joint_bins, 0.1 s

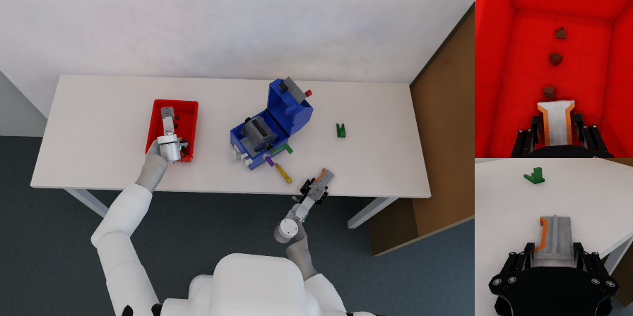R joints 1 6 -28 -85 23 2 -61, 481 -251 14, 77 -53 -34, -57 -82 0, 48. L joints -54 31 58 -57 -97 41 43, 620 296 20, 46 9 -88, 20 -98 0, 45. Camera 30 42 1267, 40 1 -92, 5 -100 1

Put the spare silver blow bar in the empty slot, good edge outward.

128 128 128 123 128 132 126 15 128 129 127 125 125 130 132 165
